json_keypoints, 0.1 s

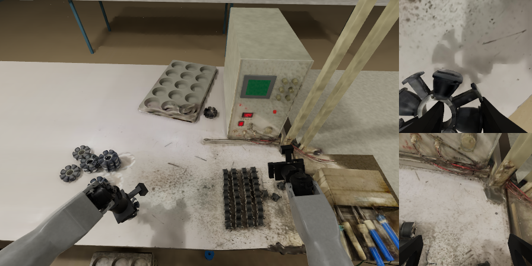R 603 -290 116, 79 -9 -61, 3 -98 17, 89. L 419 324 52, 10 -17 -98, -79 -61 3, 38. Base. Camera 155 59 840, 65 0 -76, 1 -100 0
{"right": {"points": [508.5, -279.7, 188.7, 601.8, -236.3, 106.2, 604.7, -343.9, 125.3]}, "left": {"points": [407.0, 344.3, 169.5, 395.9, 306.2, 52.5, 441.8, 342.0, 51.0]}, "base": [0.0, 0.0, 0.000]}

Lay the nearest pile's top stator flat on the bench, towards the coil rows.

{"right": {"points": [508.5, -279.7, 188.7, 601.9, -236.3, 106.3, 604.8, -343.9, 125.4]}, "left": {"points": [395.9, 325.1, 165.3, 399.3, 298.2, 47.9, 415.4, 310.2, 47.4]}}
